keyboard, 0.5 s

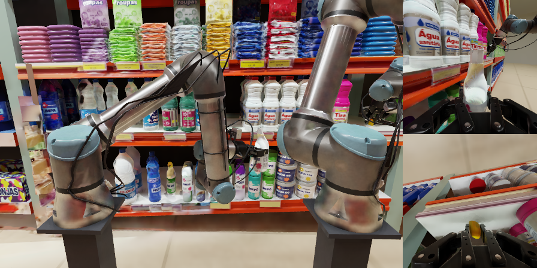R 798 232 1080, 12 82 56, -98 0 22, 28. L 260 328 971, 87 18 46, 47 -2 -88, 49. Camera 866, 0 25 97, 100 2 0

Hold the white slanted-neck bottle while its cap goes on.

R> x28 L> d42 r81 s53 i1 e12 x40
